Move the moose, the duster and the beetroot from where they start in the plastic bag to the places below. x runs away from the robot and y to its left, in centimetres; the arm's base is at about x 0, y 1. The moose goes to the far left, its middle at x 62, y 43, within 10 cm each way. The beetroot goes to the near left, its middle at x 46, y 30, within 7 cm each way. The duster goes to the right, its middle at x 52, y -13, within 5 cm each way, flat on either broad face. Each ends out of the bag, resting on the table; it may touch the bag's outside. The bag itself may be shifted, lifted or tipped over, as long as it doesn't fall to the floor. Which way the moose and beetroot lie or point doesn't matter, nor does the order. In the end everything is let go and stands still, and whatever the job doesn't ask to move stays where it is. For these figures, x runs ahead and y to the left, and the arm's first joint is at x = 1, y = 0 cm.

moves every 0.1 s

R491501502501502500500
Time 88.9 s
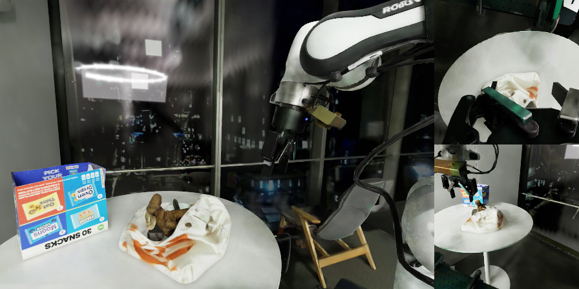C507 R534536380480598505438491422088e630476289

R483502505502504501500
R459506511505510501500
R438509517507516502500
R420513520508520502500
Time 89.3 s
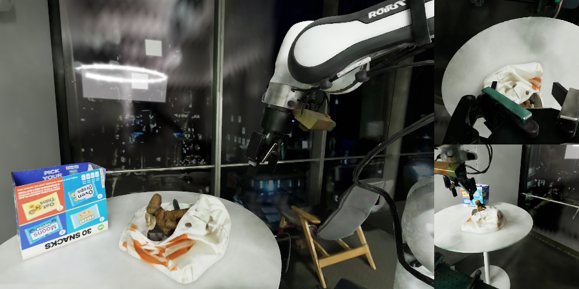C507 R524537383478597514431495428088e625472291

R411516523508522502500
R407515526508523502500
R405513529507523502500
R404513532507524503500
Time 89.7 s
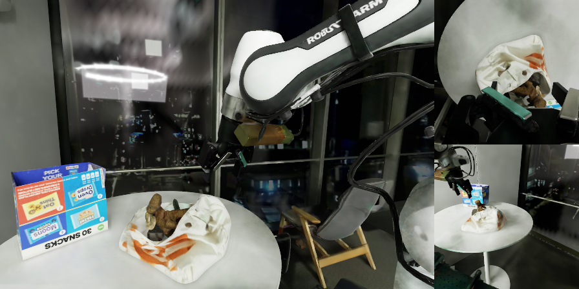C507 R502541387480594527418499442088e610462297

R403512535508524502500
R402513535508524503500
R401512534508523504500
R407511531507521505500
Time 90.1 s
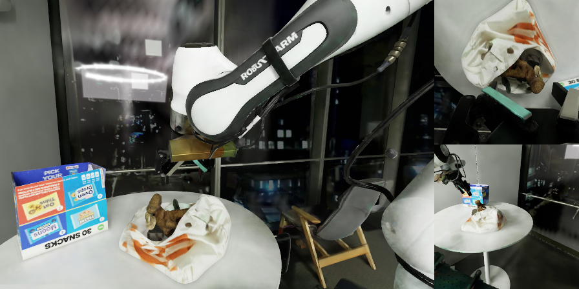C507 R477545394487590542407503463088e585455310

R414508528506519505500
R434505523503515505500
R450502519500512504500
R469499514499508503500
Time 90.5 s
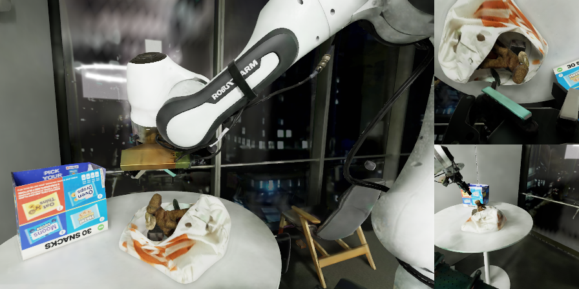C507 R455549399490587549402501478088e571455332

R482497510499506501500
R491496506500504500500
R496495504
R498495503
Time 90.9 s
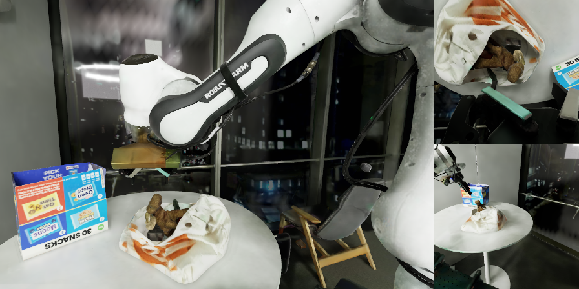C507 R452549400490587548402499481088e568456338

R499495503
R500496503
R500497502
R500498502
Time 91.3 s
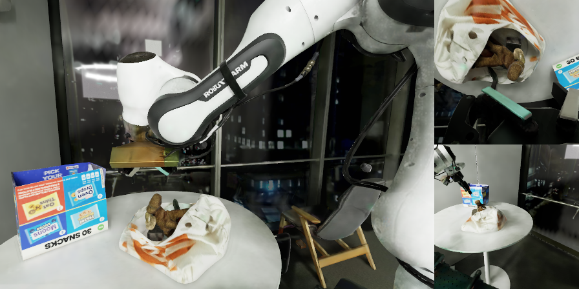C507 R452548401491587549402500482088e568457338

R500499502
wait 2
R500506505
R500512509
R499529518500499500500
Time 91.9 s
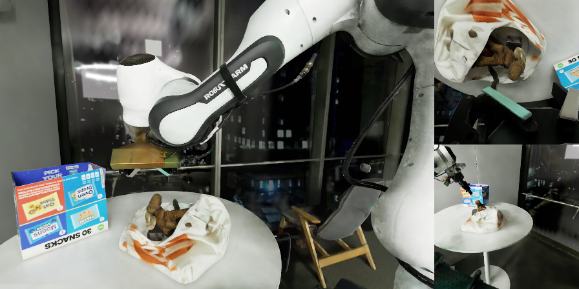C507 R452550402492586550402501482088e568457340

R498543526
R496550528
R493552527498499502500
R491545520497499502500
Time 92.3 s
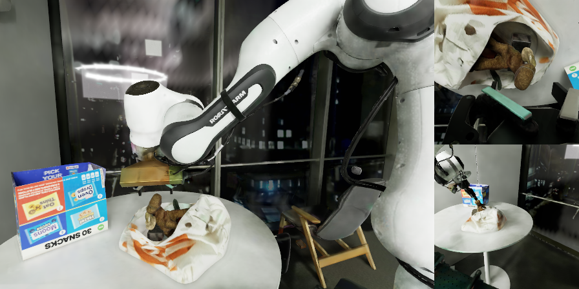C507 R453562411493586551402502483088e565460350

R489536515498498502500
R488526510498498502500
R489519507499498502500
R491511504499499502460
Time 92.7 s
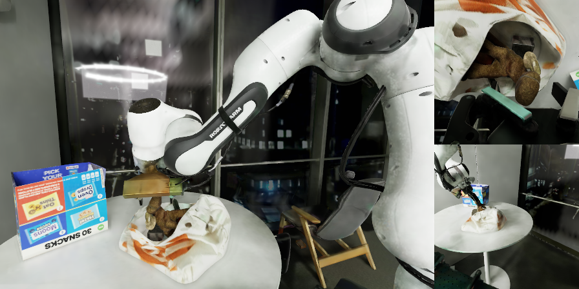C507 R452571415493587549402502482086e562464358

R492506501500499502460
R493502499500499502460
R494501499500498502460
R495501499500498502460
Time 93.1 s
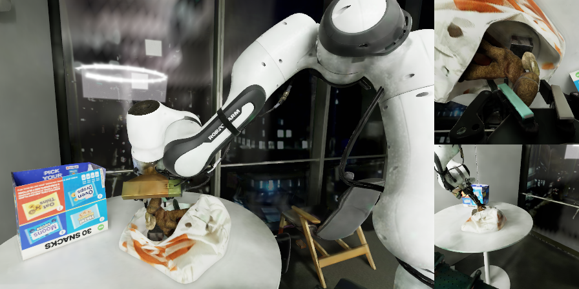C507 R451571415493587549402502482049e561465359

R496501499500498502460
R497502499500499502460
R497502499500499501463
R497502499500499501466
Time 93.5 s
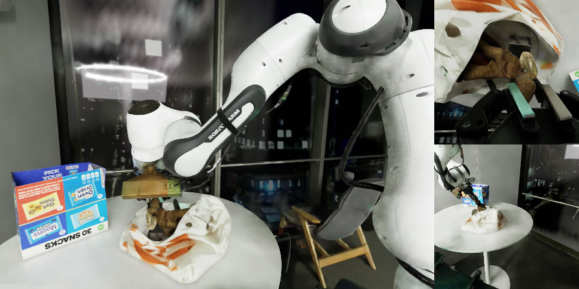C507 R451571415492587549402501482033e561465359

R497502499500498501467
R497502499500498501468
R497502499500498501468
R497502499
R497502499
R498502499
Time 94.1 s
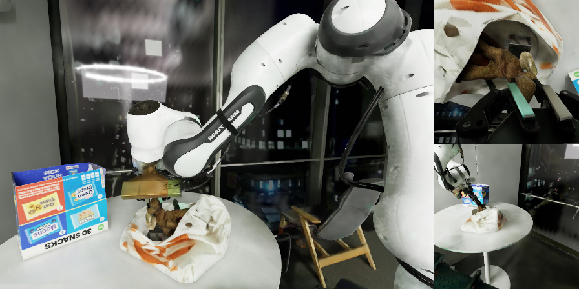C507 R450571415492587549402501482032e561465359

R499501499
R494493502
R489485504
R483468508
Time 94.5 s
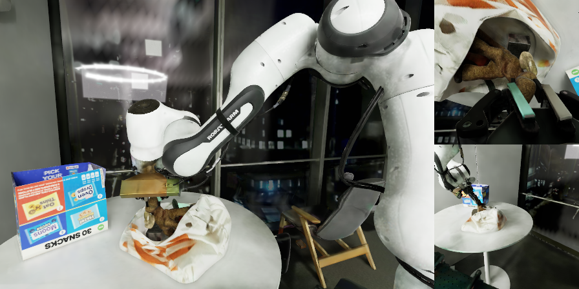C507 R448569416490586550402499481032e561465358

R480455510
R483441510
R486432507
R492441502
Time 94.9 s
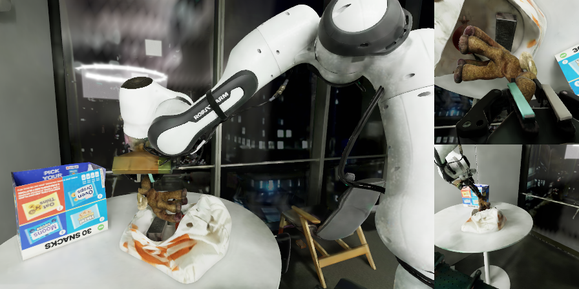C507 R442554420488586550402498481032e560464357

R497452498
R502471496499500497490
R505486495499500497490
R506494495498500497490
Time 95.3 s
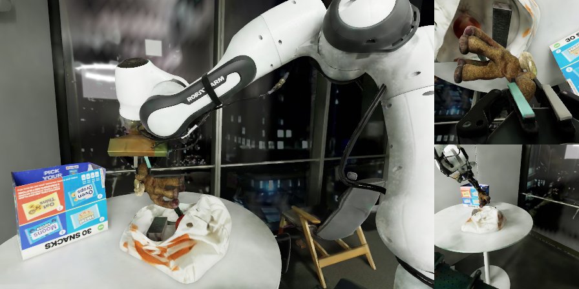C507 R440545420488586550402498481032e560464355

R507497494498500497490
R507497494498500497490
R507497495498500497490
R507497495498500497490
R507497495498500497490
R507497495498500497490
R506497495498500497490
R505496495
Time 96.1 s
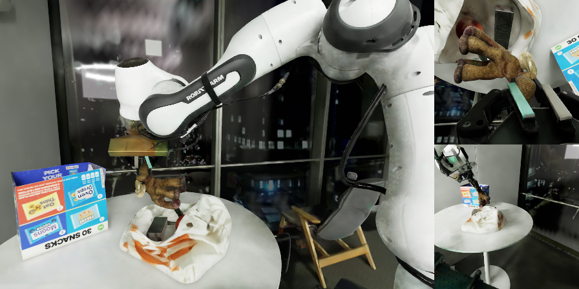C507 R441546420490586549402499481032e561463355

R504495496
R503496497
R503496498
R503497498
R503497498
R503497498
R503497498
R503497498
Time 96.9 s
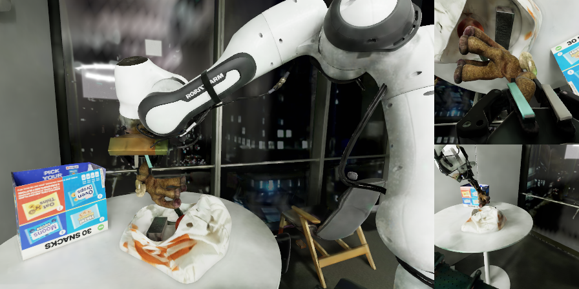C507 R441545419490587549402499481032e561463355

R502497499
R502498499
hold
hold
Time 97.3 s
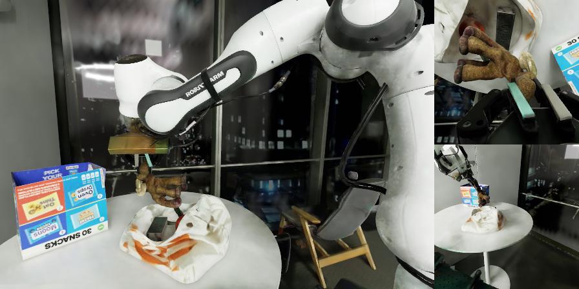C507 R442545419491587549402500481032e561463354

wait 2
R495503493498496499490
R489506486495492497490
R475513466490483494490
R461520451485475491490
